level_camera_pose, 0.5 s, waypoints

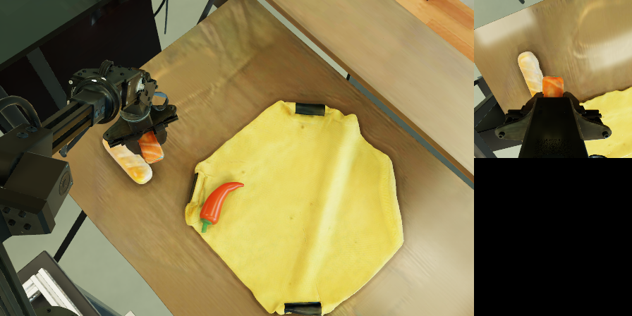R -126 756 330, 1 100 0, 90 -1 43, 27. Camera 824, 0 93 37, 100 0 0
R468689332501600500590499543027

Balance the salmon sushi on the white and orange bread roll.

R460692331500600500579500562000
